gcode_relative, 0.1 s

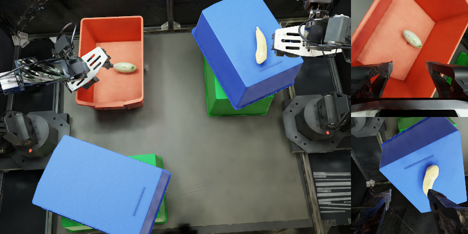R 103 -294 367, 40 0 -92, 10 99 4, 56. L 172 225 170, 42 -25 -87, 47 -77 44, 56. Camera -285 9 1061, 31 -1 -95, -6 -100 -1

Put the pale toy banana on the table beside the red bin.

T1 G91 G1 X0.0 Y0.0 Z0.0 A0.0 B0.0 C0.0 S55.6
T2 G91 G1 X2.6 Y0.8 Z-1.6 A0.3 B0.7 C1.8 S55.5
